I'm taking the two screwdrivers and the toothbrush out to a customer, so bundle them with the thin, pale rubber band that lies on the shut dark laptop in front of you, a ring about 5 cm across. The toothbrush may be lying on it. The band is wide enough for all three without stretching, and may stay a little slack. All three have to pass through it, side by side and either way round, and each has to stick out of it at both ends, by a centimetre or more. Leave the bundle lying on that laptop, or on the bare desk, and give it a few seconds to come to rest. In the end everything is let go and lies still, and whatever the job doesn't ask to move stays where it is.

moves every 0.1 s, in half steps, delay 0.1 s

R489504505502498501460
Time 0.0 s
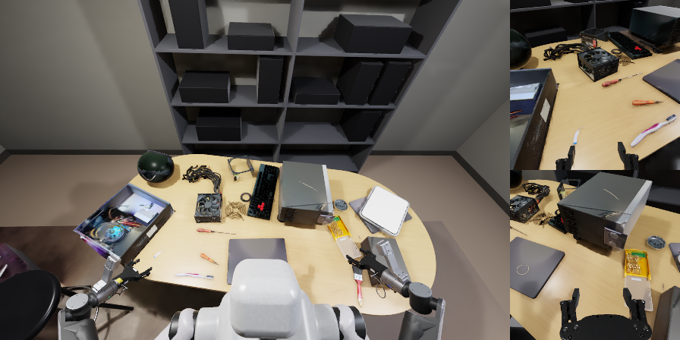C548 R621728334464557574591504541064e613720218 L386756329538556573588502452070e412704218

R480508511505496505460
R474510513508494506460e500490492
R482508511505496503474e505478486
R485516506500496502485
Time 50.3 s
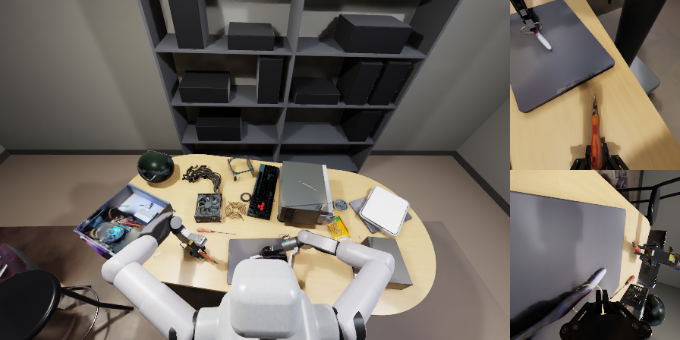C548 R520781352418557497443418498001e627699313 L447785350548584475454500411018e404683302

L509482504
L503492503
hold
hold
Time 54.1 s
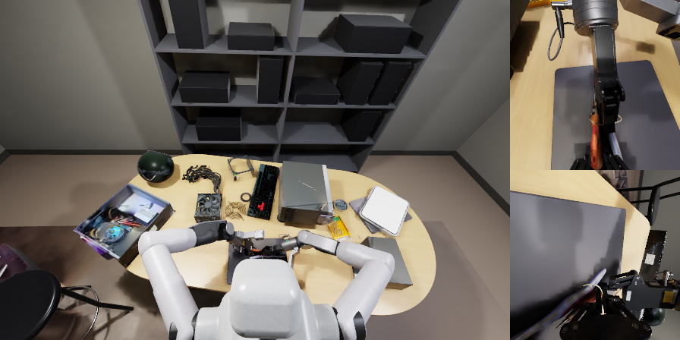C548 R520781352418557497443418498001e627699313 L514787357555583498495501400018e422684321

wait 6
L500500500500500502514
L500500500500500502509
L500498500500502500507
hold
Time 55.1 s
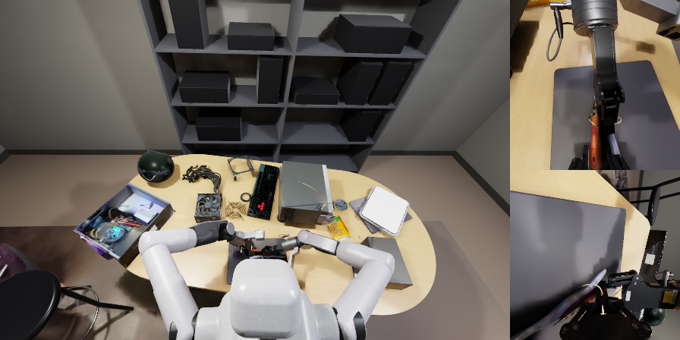C548 R520781352418557497443418498001e627699313 L515786357555583498495501400026e422684321

hold
hold
L490486501
L480472501
L474464504
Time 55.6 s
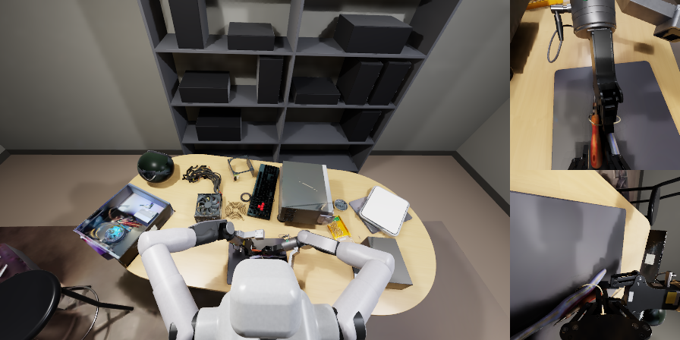C548 R520781352418557497443418498001e627699313 L512783357555584497494501400026e421682320

L474464502
L484478500
L492492500
L497502497
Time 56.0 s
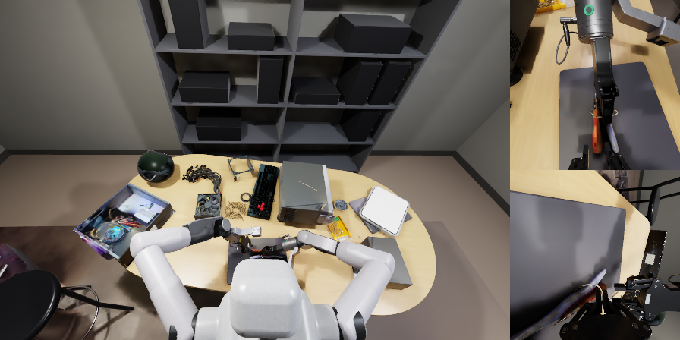C548 R520781352418557497443418498001e627699313 L510779358555584498495501400026e418679318

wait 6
L478508518503498503500e500498498
L417522564509498510500e495488497
L335534616517496520500e492478492
L265532640522496531500e489472488
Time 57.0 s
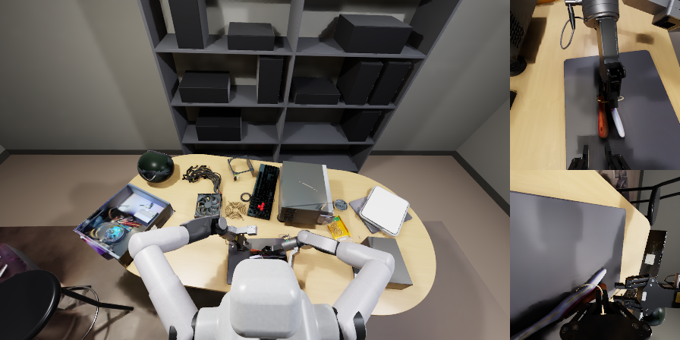C548 R520781352418557497443418498001e627699313 L495783368549587502494506400026e418677317

L234518625520498538500e488470486
L256498595516498537500e491474488
L331488557511500526500e494482491
L428490524505500511500e497492497
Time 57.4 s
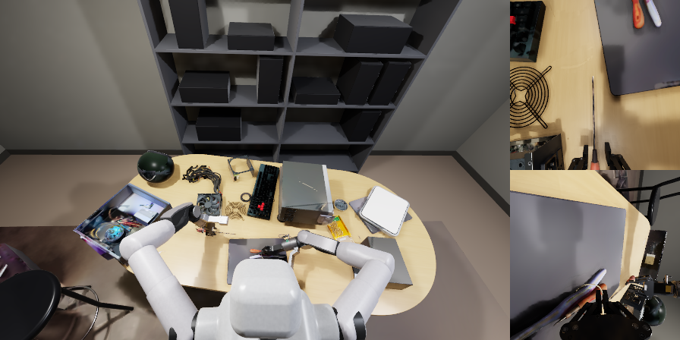C548 R520781352418557497443418498001e627699313 L449785386528595512491515402026e416673316

L483496506
hold
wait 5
L496508501
L494514500500498500500
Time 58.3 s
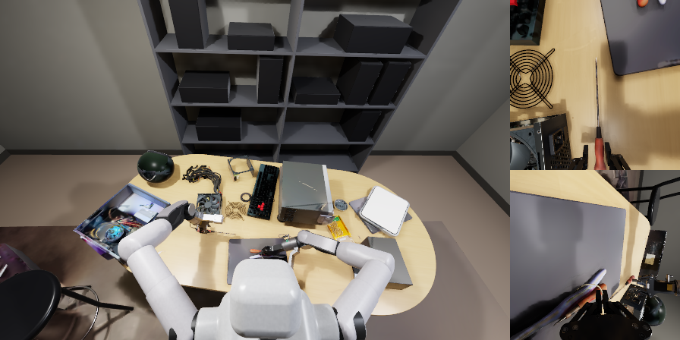C548 R520781352418557497443418498001e627699313 L447785387527596513491516402026e415674315

L493518496
L497512497e482530486
L498512499e479534483
L504510501
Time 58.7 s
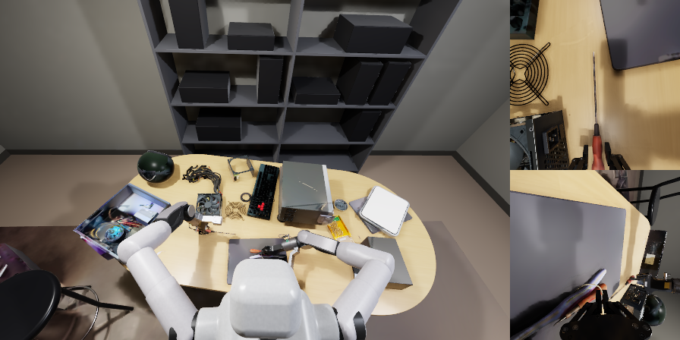C548 R520781352418557497443418498001e627699313 L445788387526596513491516402026e414676314

L504512499
L500512500
L502512501e489526490
L504510501e489528488
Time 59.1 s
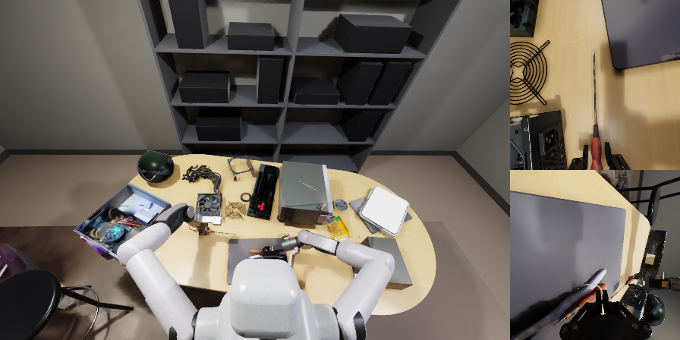C548 R520781352418557497443418498001e627699313 L445790387526596513490515402026e413679313

L504506499
hold
hold
hold
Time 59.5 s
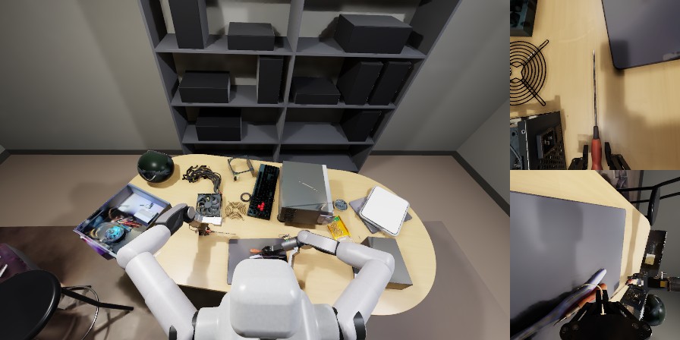C548 R520781352418557497443418498001e627699313 L445790387527596513491516402026e412682312

hold
L502500500500498498474
L502500500500498500474
L500500500500500500485
L502500500500500500485
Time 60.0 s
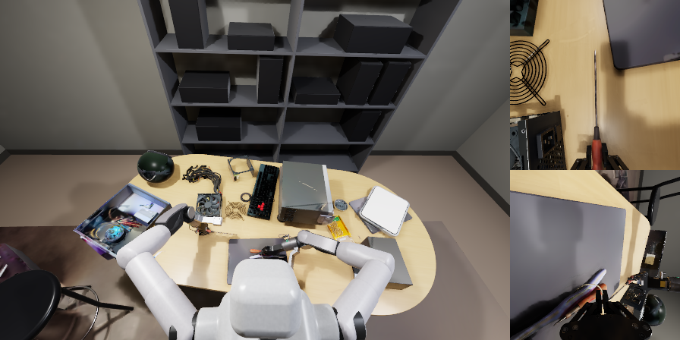C548 R520781352418557497443418498001e627699313 L446790386527595513492515402016e411682312

L500500500500500500485
L500490500
L502480500
L500474502
L500472502
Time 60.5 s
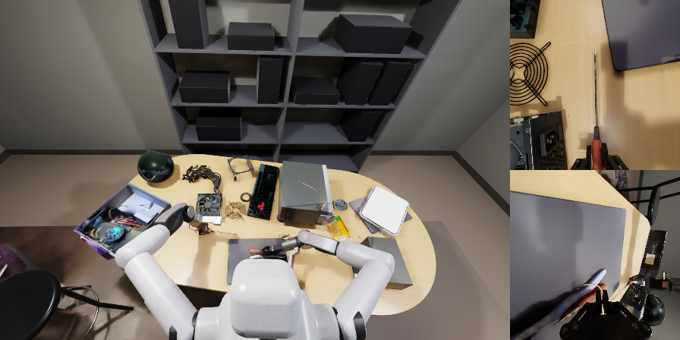C548 R520781352418557497443418498001e627699313 L446788386527596513492515402016e411681311

L503472497
L506472492
L505482495e488500486
L502494500e494506493
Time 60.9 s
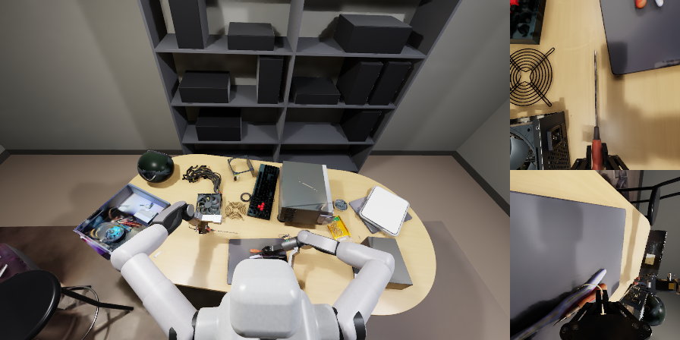C548 R520781352418557497443418498001e627699313 L446783386526596513492515402016e409679309

hold
hold
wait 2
L505500497e497500497
L517500485501498498490e494496491
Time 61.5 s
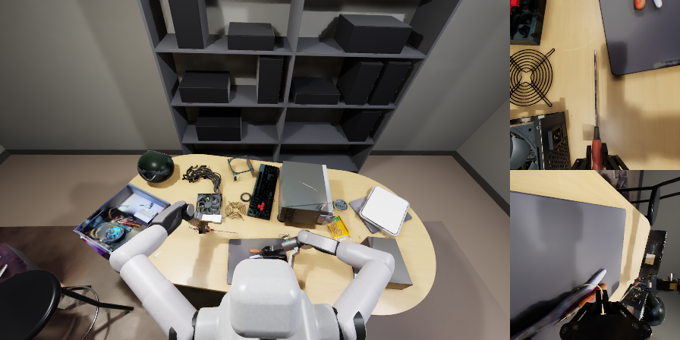C548 R520781352418557497443418498001e627699313 L447783385527596513492515402016e408679308

L534502471501496496490e488492486
L548504455500492494490e485490481
L559504440500492494490e482488476
L563502424499492494490e481488472
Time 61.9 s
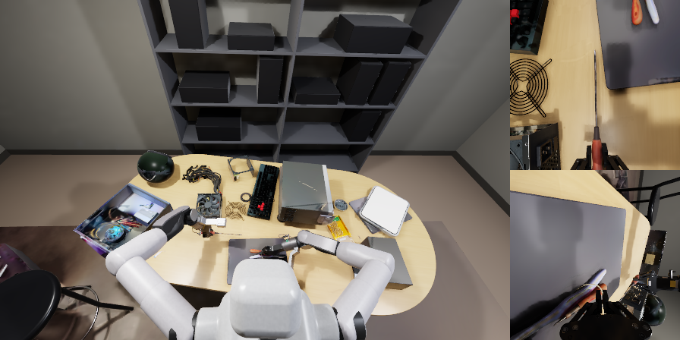C548 R520781352418557497443418498001e627699313 L455784378529594516498517401016e406678305

L565500415499494494490e480488470
L562496410499494496490e482488469
L556494412497494497490e482490469
L548490420e485494473
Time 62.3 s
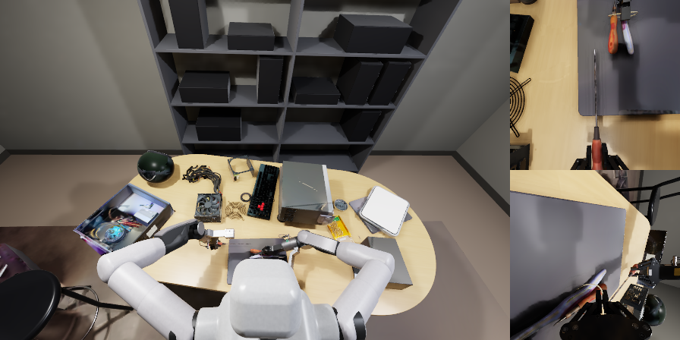C548 R520781352418557497443418498001e627699313 L468783361531594516504516401016e403676300

L536490437500498498490e488494478
L521494460e493496487
L508498482e497498495
L501498496
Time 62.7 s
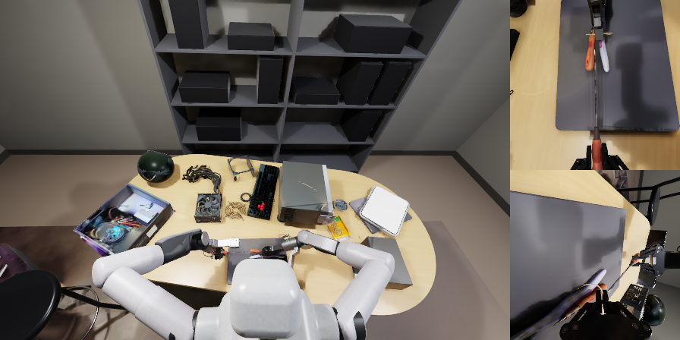C548 R520781352418557497443418498001e627699313 L472782352531594516505516401016e401675297

hold
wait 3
L512510499
L525518500499500504490
L535520499
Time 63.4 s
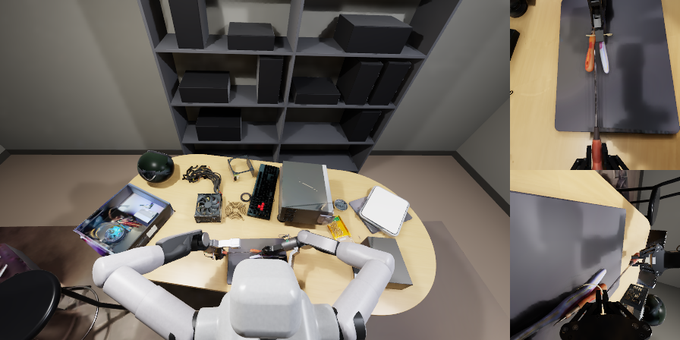C548 R520781352418557497443418498001e627699313 L474784352530594516506515401016e402676298

L540516502e515530527
L542510502e514532521
L545506499
L546502501
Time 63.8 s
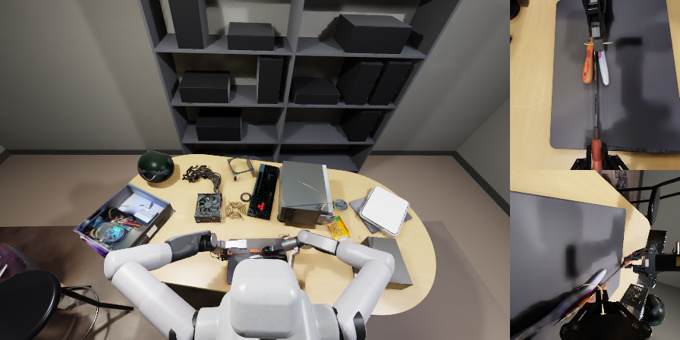C548 R520781352418557497443418498001e627699313 L482786353529594516505515401016e405679304

L546500501
L546500503
L544500503
L527500501
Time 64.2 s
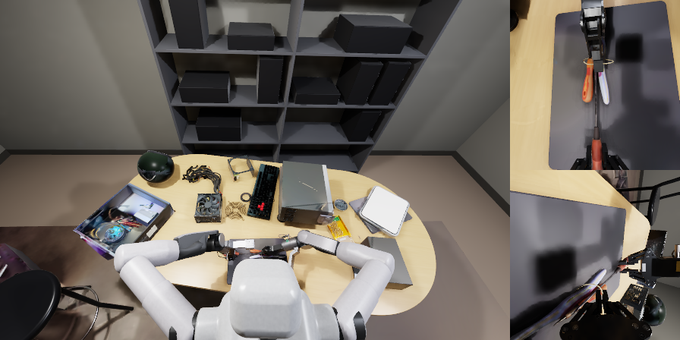C548 R520781352418557497443418498001e627699313 L491786353529594516505515401016e410681310

L525500502
L525502502
L527500501
L519500501
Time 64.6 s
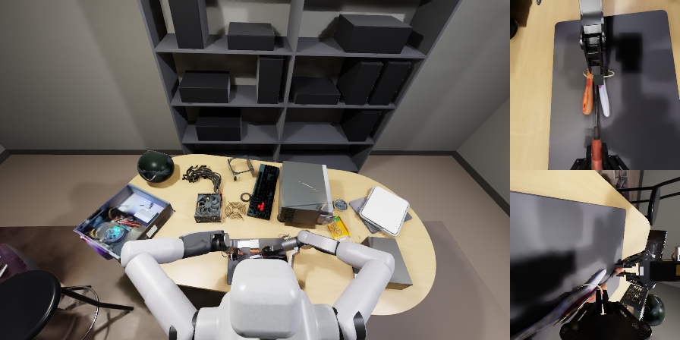C548 R520781352418557497443418498001e627699313 L495786353529594516505515401016e412682312

L517500502500500502490
L515502500
L515502500
L513502501
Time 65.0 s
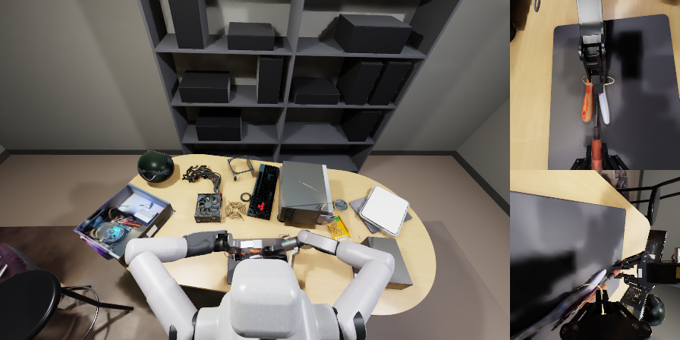C548 R520781352418557497443418498001e627699313 L497786353528594516505515401016e414683314

L513502503
L515502502
L511502501
L506500500
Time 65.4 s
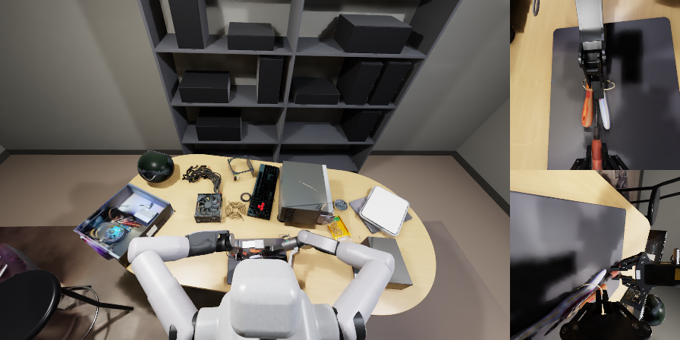C548 R520781352418557497443418498001e627699313 L499787353528594516505515401016e415684315

hold
hold
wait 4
R500500500500500500514 L500500500500500502514
R500500500500500500509 L500500500500500502512
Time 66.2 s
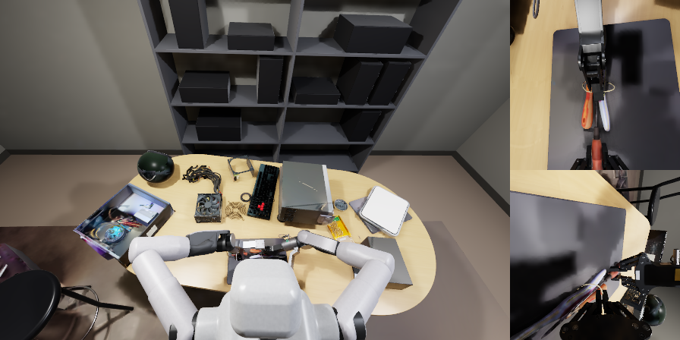C548 R520781352418557497443418498005e627699313 L499787353528595516505516401017e415684316

R500500500500500500505 L502500500500500500510
hold
hold
hold
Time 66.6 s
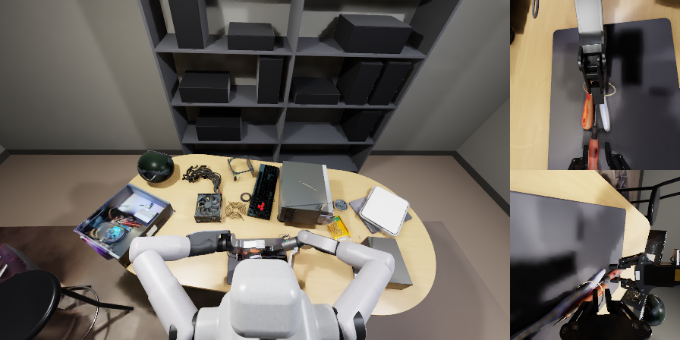C548 R520781352418557497443418498011e627699313 L500787353528595516505516401026e415684316

hold
R506496500 L494488500
R513492501 L490478501
R517488502 L486472501
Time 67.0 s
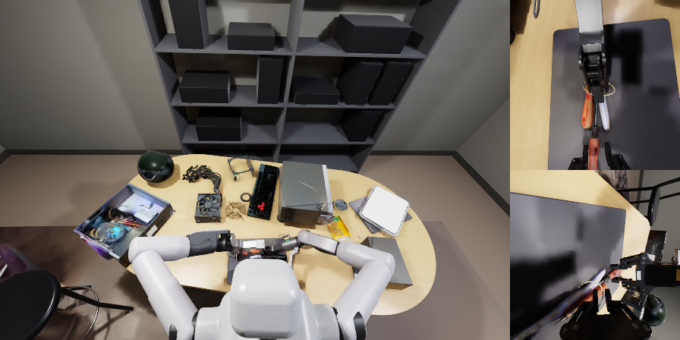C548 R521780351418557497443418498011e627698312 L499785353528595516505515401026e415683315

R515486502 L488472501
R515480502 L488474501
R515474502 L488476501
R514470505 L488476501
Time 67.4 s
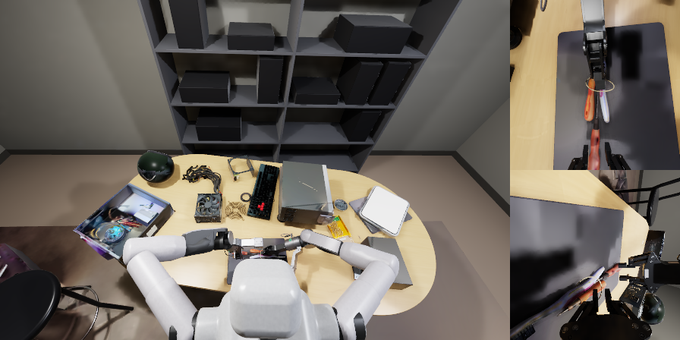C548 R524777351418557497443418498011e629696310 L497780353528595516505515401026e412680313

R514470505 L488476501
R514470505 L488478501
R514470505 L490480502
R511468503 L490484501
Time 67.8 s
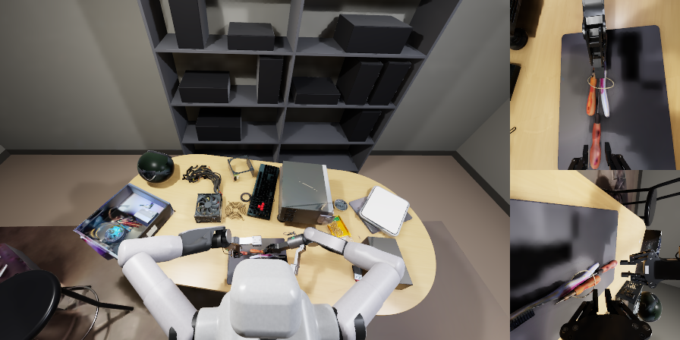C548 R526772351418557497443418499011e632694308 L495776353528595516505515401026e410678311

R511468503 L490484501
R511468503 L490484501
R509470504 L490484501
R509468504e512498483 L490484501
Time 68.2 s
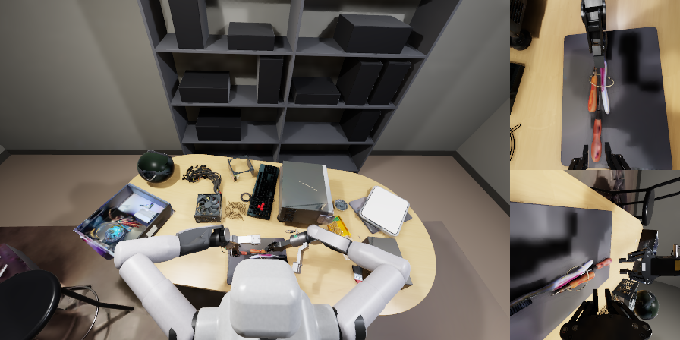C548 R528766352418557497443418499011e634691306 L494772353528595516505516401026e409676309

R509474504e510500483 L490486501
R505486503 L494492500
L496498499
hold
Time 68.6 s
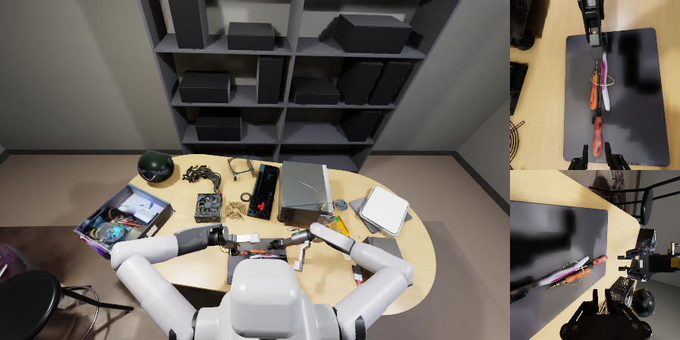C548 R529763352418557497443418498011e635691304 L493770353528595516505516401026e408675308

hold
hold
hold
hold
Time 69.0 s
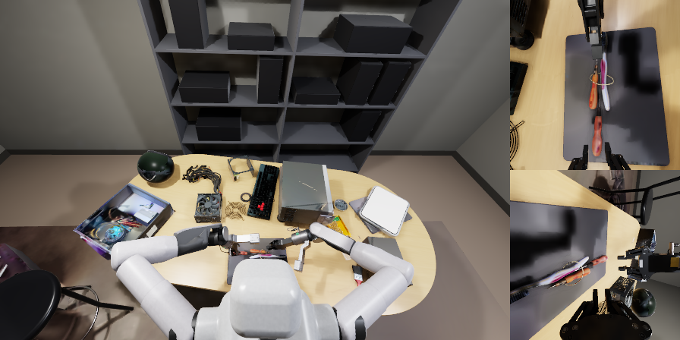C548 R529763352418557497443418498011e635691304 L493771353528595516505516401026e408675308

hold
hold
hold
hold
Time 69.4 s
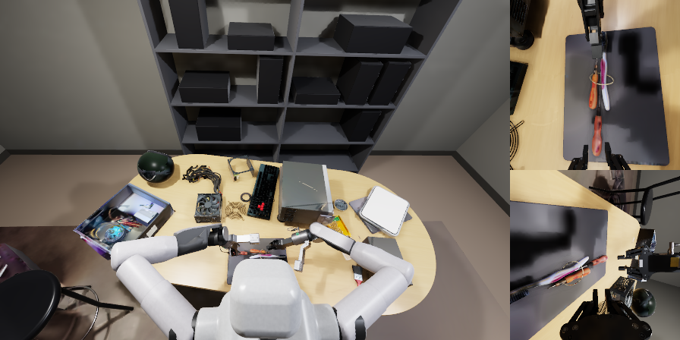C548 R529763352418557497443418498011e635691304 L493771353528595516505516401026e408675308

hold
hold
hold
hold
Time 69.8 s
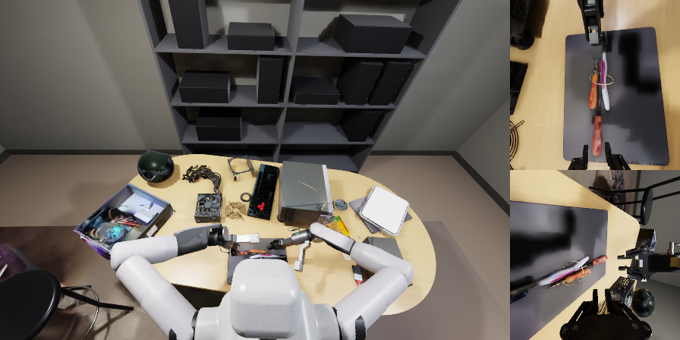C548 R529763352418557497443418498011e635691304 L493771353528595516505516401026e408675308

hold
hold
hold
hold
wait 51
done
